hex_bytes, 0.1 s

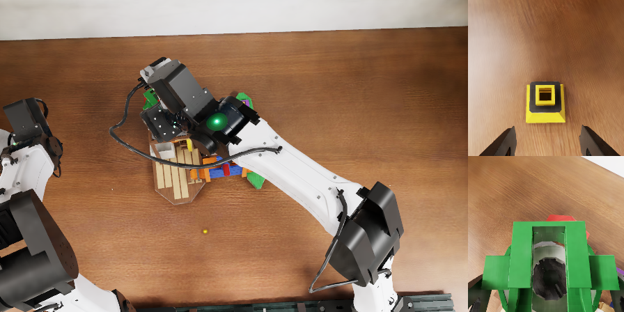R -131 673 379, -45 71 54, 77 0 63, 79. L -480 809 311, -69 71 14, 20 0 98, 45. Camera 914, 0 93 37, 100 0 0

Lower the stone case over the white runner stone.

7E5801817800800800984800800800800800800885
